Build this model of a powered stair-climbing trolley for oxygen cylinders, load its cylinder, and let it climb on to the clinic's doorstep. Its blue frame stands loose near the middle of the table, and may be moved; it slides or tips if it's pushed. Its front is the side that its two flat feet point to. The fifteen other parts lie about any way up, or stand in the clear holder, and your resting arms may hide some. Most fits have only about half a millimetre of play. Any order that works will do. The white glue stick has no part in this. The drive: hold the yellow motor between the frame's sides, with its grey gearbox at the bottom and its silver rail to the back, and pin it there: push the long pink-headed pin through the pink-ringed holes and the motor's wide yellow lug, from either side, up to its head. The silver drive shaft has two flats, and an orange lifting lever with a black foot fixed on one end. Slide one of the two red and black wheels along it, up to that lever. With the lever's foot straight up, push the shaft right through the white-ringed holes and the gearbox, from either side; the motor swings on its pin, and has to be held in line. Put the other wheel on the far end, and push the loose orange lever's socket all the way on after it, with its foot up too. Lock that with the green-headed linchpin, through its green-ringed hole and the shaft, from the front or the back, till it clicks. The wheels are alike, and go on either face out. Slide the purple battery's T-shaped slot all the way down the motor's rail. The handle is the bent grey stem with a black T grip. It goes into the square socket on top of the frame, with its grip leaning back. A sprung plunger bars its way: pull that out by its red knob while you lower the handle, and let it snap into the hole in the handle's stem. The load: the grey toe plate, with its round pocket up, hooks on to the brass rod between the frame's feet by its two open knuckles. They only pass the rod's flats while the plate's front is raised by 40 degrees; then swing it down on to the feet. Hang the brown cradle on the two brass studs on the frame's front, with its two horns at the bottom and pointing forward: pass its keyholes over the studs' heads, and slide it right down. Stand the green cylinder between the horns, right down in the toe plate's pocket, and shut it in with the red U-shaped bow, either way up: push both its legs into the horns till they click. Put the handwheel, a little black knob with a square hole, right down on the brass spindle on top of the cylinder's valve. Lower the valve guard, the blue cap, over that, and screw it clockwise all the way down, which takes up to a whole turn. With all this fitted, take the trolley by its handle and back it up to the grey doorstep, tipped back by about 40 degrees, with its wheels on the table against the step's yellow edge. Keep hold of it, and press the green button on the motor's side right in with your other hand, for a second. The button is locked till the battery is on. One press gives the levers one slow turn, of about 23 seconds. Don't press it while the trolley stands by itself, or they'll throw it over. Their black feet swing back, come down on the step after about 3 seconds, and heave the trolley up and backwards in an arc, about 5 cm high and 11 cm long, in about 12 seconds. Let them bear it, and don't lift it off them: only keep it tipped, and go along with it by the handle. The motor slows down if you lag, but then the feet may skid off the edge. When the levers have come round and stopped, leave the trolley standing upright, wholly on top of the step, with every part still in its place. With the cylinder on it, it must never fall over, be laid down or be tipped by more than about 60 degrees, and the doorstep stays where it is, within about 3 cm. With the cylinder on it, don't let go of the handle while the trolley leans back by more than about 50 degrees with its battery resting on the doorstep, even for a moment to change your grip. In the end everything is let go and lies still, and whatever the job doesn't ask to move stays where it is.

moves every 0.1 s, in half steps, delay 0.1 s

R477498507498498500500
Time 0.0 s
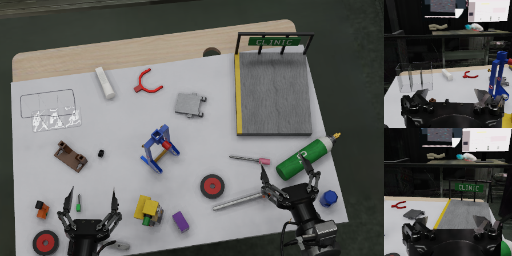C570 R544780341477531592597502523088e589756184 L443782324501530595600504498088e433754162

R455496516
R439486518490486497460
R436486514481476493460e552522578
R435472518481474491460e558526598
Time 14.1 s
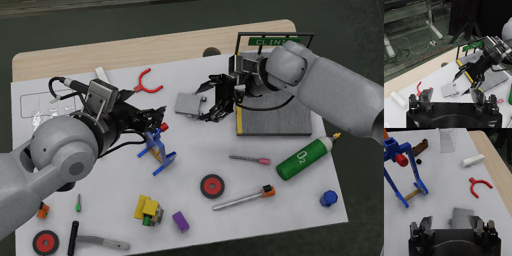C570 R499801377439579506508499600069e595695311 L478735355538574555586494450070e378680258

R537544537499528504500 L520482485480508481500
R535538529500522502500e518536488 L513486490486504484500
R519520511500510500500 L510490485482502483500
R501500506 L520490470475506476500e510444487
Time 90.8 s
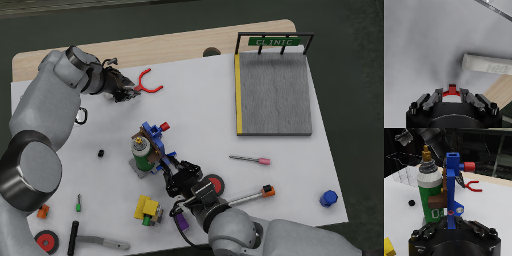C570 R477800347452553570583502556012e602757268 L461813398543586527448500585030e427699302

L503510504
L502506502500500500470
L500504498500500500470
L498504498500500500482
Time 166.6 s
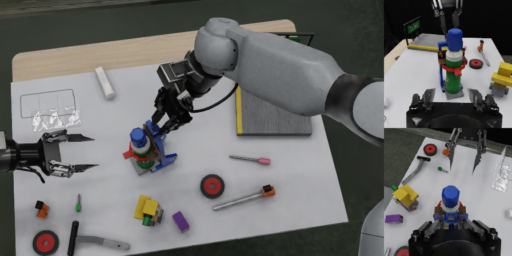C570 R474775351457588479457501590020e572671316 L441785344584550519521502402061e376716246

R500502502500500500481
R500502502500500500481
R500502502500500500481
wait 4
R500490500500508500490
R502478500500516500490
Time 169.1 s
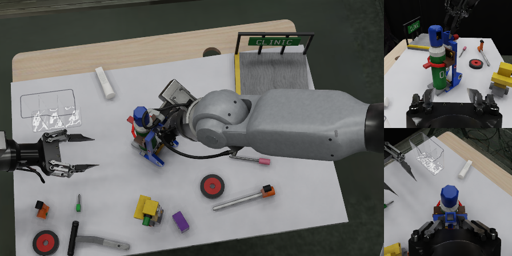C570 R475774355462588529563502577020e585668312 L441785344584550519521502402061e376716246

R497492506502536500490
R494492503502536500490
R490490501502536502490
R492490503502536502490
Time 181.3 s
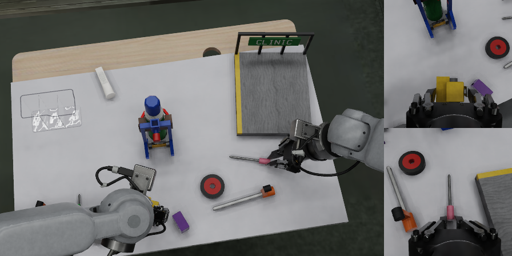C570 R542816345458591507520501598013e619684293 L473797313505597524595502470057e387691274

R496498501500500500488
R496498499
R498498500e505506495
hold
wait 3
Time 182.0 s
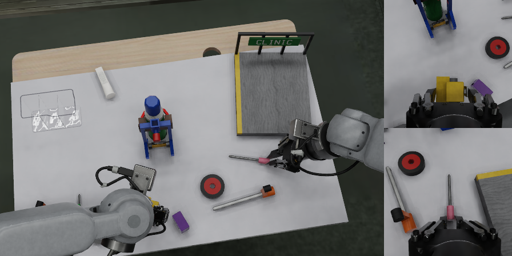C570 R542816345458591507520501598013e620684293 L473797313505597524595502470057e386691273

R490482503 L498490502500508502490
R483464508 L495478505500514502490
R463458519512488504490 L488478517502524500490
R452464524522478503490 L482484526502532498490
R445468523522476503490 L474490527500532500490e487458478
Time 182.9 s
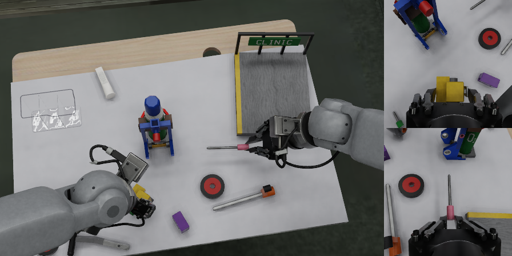C570 R526805353454588515500483599013e615681297 L468793318515597519578501437057e384680268

R443470531512488502490 L468490528502522502490
R443470533510490503490 L466490528502522502490
R443472535508494503490 L470492526502524500490e512456498
R445472533506496503490 L470492528502522502490
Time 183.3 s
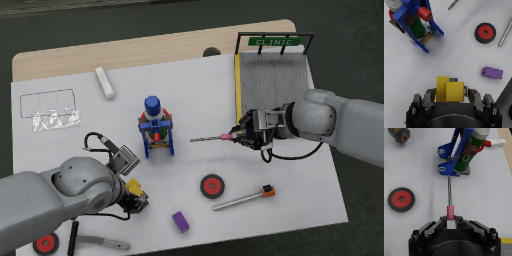C570 R514799359452586517493477597013e611681300 L462792322519597517565501424057e386670268

R469484520 L466492532502526502490
R493494509 L463492537502532500490
L456496541502534500490e530450514
L454496542502534500490e542446522
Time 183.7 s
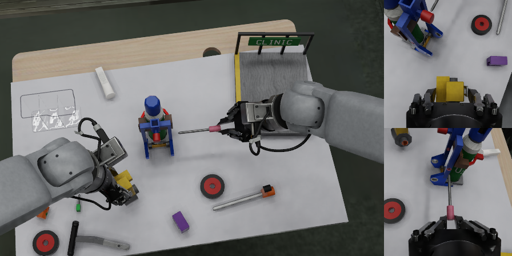C570 R510797361451585518492475597014e608681303 L457791327523597512545500411057e389664269

L450498540503532504490
L459502537504526503490
L472502527502520500490
L482500518500510502490
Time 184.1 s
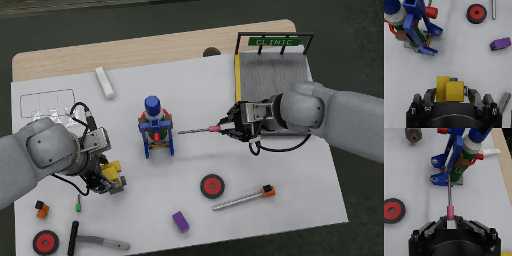C570 R510797361451585518492475597014e608681303 L449792333524597508526502403057e394659272

L488502513500508502490
L490502513500512500490
L486504514500512500490
L486504514502510500490
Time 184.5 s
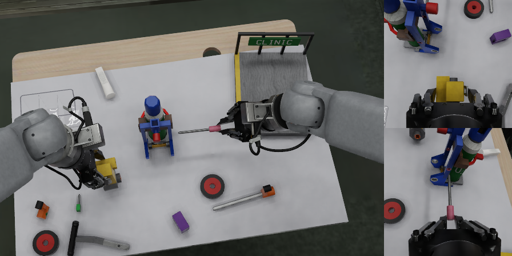C570 R510797361451585518492475597014e608681303 L446792335524597506518501402057e395659274

L488502513502510500490
L490502513500510500490
L492502513500508500490
L495500509
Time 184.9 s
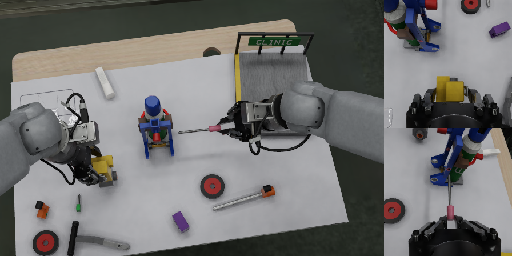C570 R510797361451585518492475597014e608681303 L444793337525597504511502401057e396659275

hold
hold
hold
L502506502
L502512502
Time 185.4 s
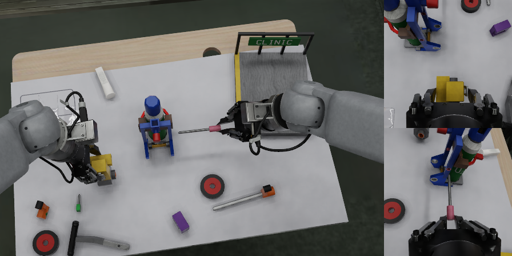C570 R510797361451585518492475597014e608681303 L444793337525597504511502401057e396660276

L500514502
L500514502
L500508502
L502508500
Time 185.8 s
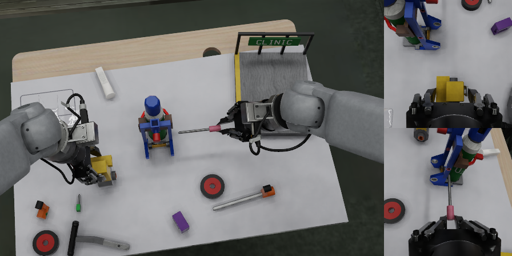C570 R510797361451585518492475597014e608681303 L444796337525597504511501401057e396661276

L502508502
L502506502
hold
L500500500
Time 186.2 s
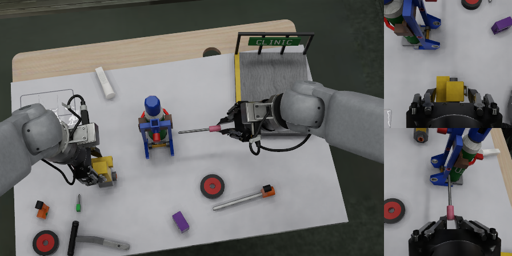C570 R510797361451585518492475597014e608681303 L444797337525597504511501401057e397661277

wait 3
L500500500500500500516
L500500500500500500516
L500500500500500500514
hold
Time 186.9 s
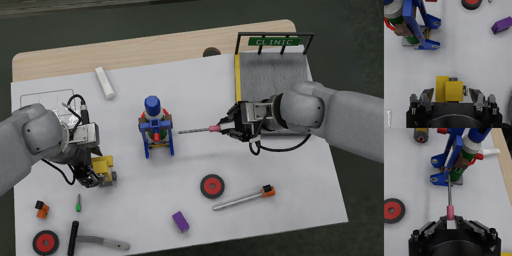C570 R510797361451585518492475597014e608681303 L444797337525597504511501401071e397661277

hold
hold
hold
L492476499
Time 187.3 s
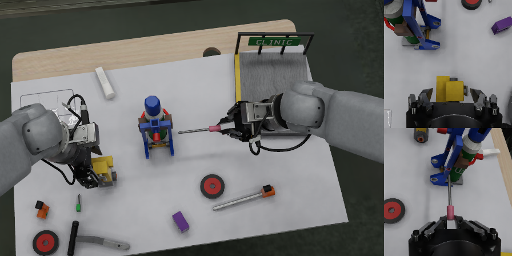C570 R510797361451585518492475597014e608681303 L444797337525597504511501401072e396661276

L486452498
L472454500508484497500
L462474495513470494500
L464490481511466491477
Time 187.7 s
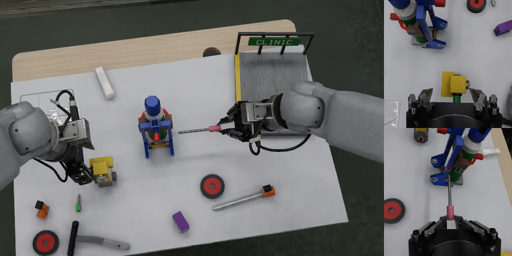C570 R510797361451585518492475597014e608681303 L438790338526596512522506403072e391659268

L472490482511466489477
L482490482511466489484e444528422
L485494480510466489500e449534425
L499496478508468487500
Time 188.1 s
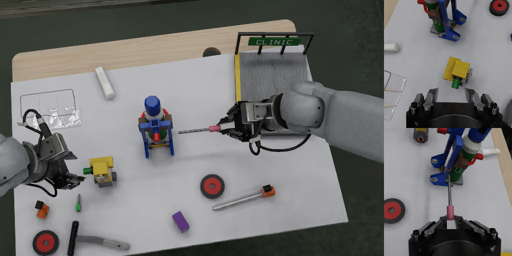C570 R511797361451585518492475597014e608681303 L432788335527593527546512412050e380663253

L499498480508468487500
L503502478508466487500
L505504476508466487500
L514506474506468487500
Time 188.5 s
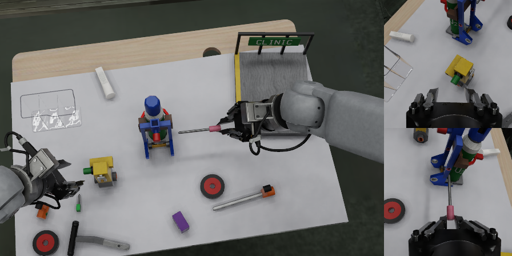C570 R511797361451585518492475597014e608681303 L431789332526588540568513428050e373670241

L515508476506468487500
L519508476506468487500
L521510477506466487500
L525510477506466487500
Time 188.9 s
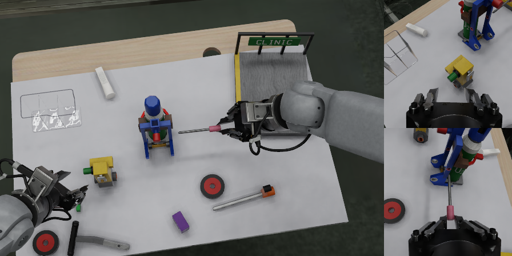C570 R511797361451585518492475597014e608681303 L433790329521583551585510448050e370676234

L527512477504468486500
L531512480506468487500
L530512484508468489500
L534514484505468491500
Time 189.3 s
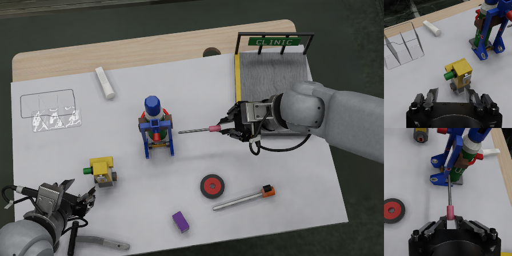C570 R511797361451585518492475597014e608681303 L437792327514578561596505472050e370680236

L534512488505468493500
L535510495507470495500
L533510496505474495500
L529508496503482496500e515528550
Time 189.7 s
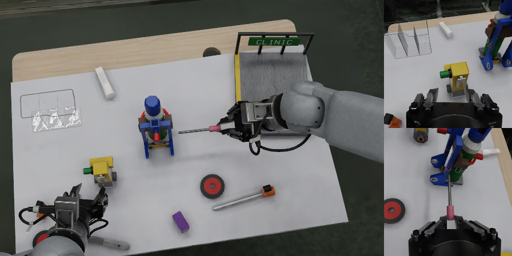C570 R511797361451585518492475597014e608681303 L441793327501574567600502496050e373683247

L520504501502486498500
L517502506504488499500
L517500508504488501500
L515502508504486501500
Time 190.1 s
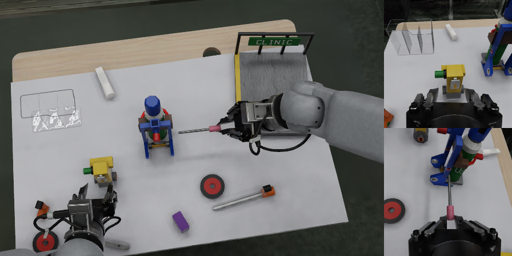C570 R511797361451585518492475597014e608681303 L444793328494572569600502507050e376688257

L513502510504488501500
L508504503
hold
hold
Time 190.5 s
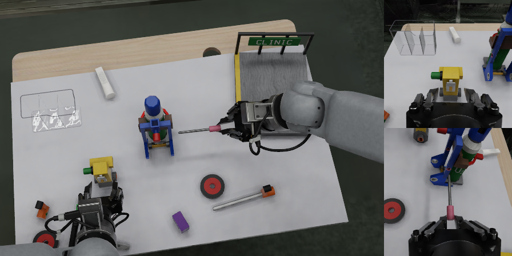C570 R511797361451585518492475597014e608681303 L446794329490571570599502512050e379690263

hold
L499514510
L497524520500502500500
L495526522
L494518513
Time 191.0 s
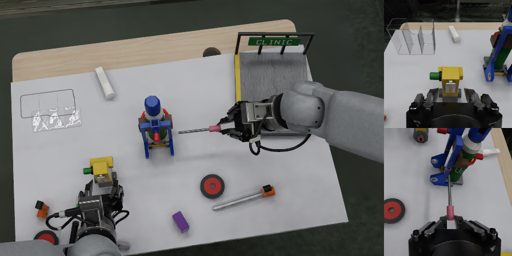C570 R511797361451585518492475597014e608681303 L445797332491571570599502511050e380691264

L496514512
L500512512
L498512512
L499512510
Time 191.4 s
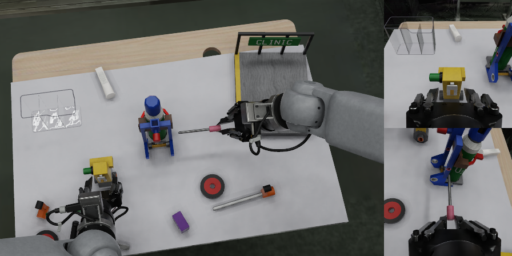C570 R511797361451585518492475597014e608681303 L445800335491571570599502511050e381692265

L499512510
L501512510
L501508508
L499504504500502500460e497506494
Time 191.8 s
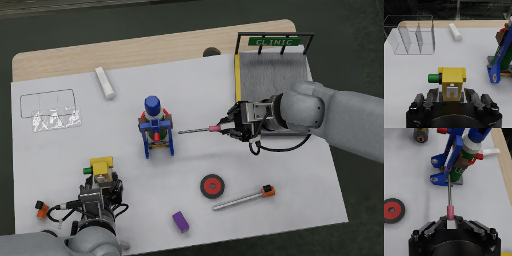C570 R511797361451585518492475597014e608681303 L444802336490571570599503511050e381693266

L502500502500502500460e495506493
L498500500500500500463
L500500500500500500468
L500500500500500500468
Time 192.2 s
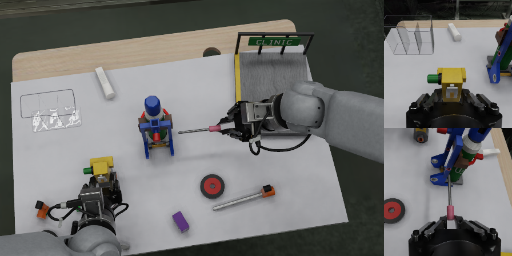C570 R511797361451585518492475597014e608681303 L445802337491571570599502510033e381694266

L500500500500500500468
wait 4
L506482501
L512464500
L540460499494510501490
L561470498485518504490
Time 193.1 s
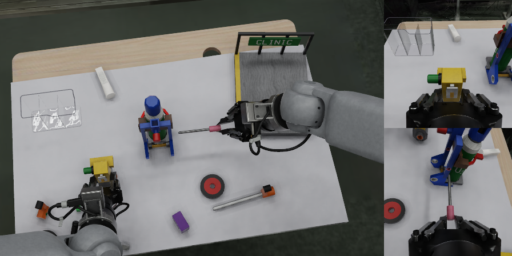C570 R511797361451585518492475597014e608681303 L447798335491573567600504508033e382692267

L574478502487518504490
L580482505494516503490e529508540
L570490501494514501490e524516531
L568502505498508498490
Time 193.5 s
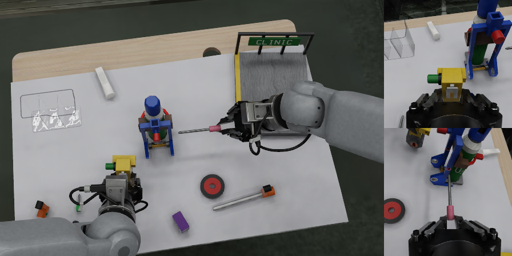C570 R511797361451585518492475597014e608681303 L462796335497579562600507496033e387691274

L563506512
L559508510502504498490
L537502507
L524504513506498497490e513524512
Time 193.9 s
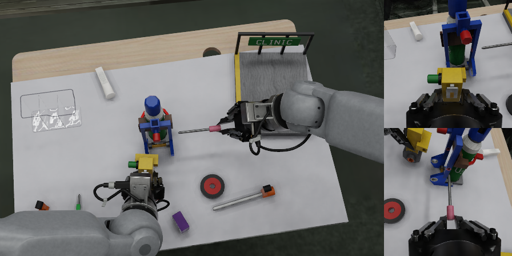C570 R511797361451585518492475597014e608681303 L472797336499578563600506494033e393696281

L522506519509496495490e513528510
L520510517507498495490
L516506516506498497490
L514504514504498497490
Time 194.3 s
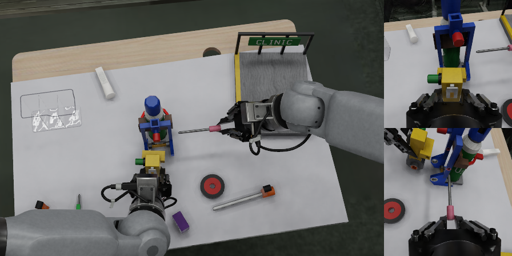C570 R511797361451585518492475597014e608681303 L475799340500575567600504496033e396699283

L515504512504500499490
L512502514506500499490
L513502512504498497490
L509504509504498497490
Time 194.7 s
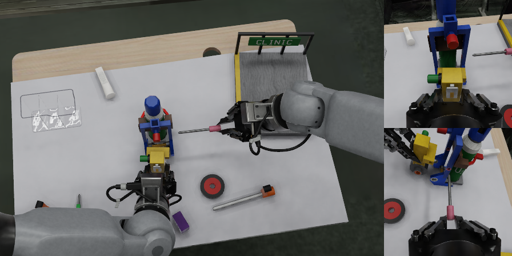C570 R511797361451585518492475597014e608681303 L478800342500573569600502497033e398702284

L507502507
L504500503
hold
hold
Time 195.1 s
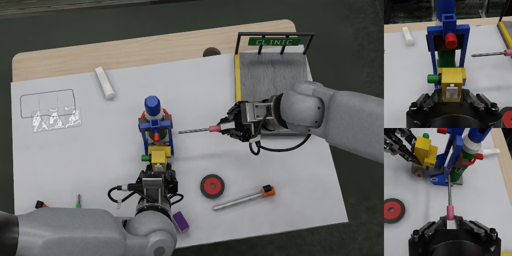C570 R511797361451585518492475597014e608681303 L478800342501572570600501498033e398703285

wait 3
L501498508
L500496514
L498496514
L500496514
L500498514502500500490
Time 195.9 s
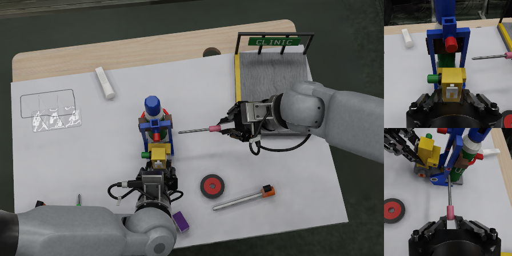C570 R511797361451585518492475597014e608681303 L478800344501572570600501497033e399703285

L498498514502492500490
L496498512500486500490
L501500510500484500490
L500500514500484500490
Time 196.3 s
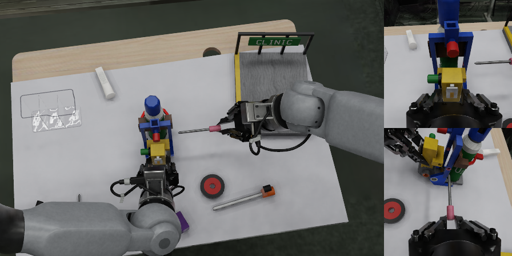C570 R511797361451585518492475597014e608681303 L478799347495571570600502505033e401703287

L500502514498490500490
L500502516
L501502510
L499500510
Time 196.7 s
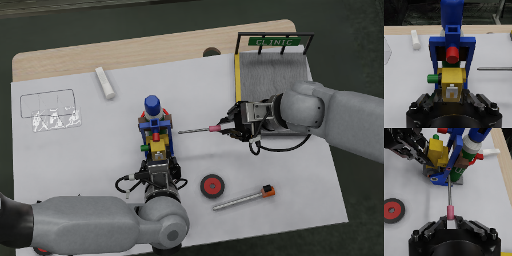C570 R511797361451585518492475597014e608681303 L478800350492571570600502510033e403705289

L498500512
L498500512
L499498508
Le505490505
